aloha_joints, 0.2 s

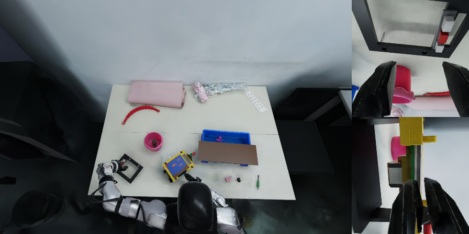R joints 7 -23 24 -18 -81 -26 -3, 202 17 103, 60 79 -12, 8 8 99, 10. L joints -59 95 -84 31 112 -13 55, 244 372 110, 32 -25 -91, 49 87 -7, 51. Camera 15 51 1146, 47 3 -88, 4 -100 -1
[-1.028, 1.665, -1.466, 0.536, 1.953, -0.234, 0.958, 0.64, 0.124, -0.405, 0.419, -0.316, -1.414, -0.458, -0.059, 0.13]

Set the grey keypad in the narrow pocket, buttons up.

[-1.040, 1.628, -1.544, 0.654, 1.962, -0.172, 0.983, 0.65, 0.147, -0.427, 0.402, -0.352, -1.396, -0.468, -0.096, 0.13]
